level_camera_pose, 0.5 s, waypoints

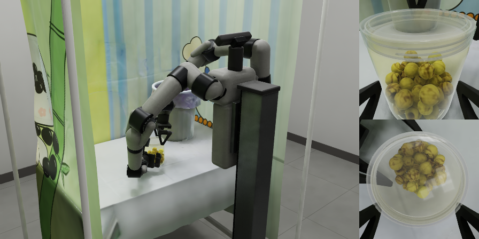R -95 750 1770, -14 99 -3, -29 -1 96, 88. L -135 816 1730, 33 17 93, 94 0 -34, 89. Camera 870, 0 34 94, 100 0 0
R476688692486599497471499596088 L466704683533517593594500466089

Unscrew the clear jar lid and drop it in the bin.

R475687694488599492440499580077 L466704683533517593594500466078
